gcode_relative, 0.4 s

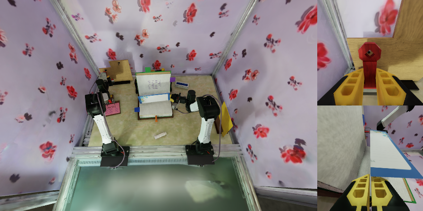R 399 -101 119, 31 95 -9, 1 9 100, 1. L 613 443 138, 99 12 -12, 12 -99 -1, 20. Camera -167 -2 963, 50 -1 -86, -2 -100 0

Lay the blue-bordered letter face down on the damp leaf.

T1 G91 G1 X0.0 Y0.1 Z0.6 A0.0 B0.0 C0.0 S0.0
T2 G91 G1 X0.5 Y-1.1 Z1.8 A0.2 B-0.3 C0.0 S0.0
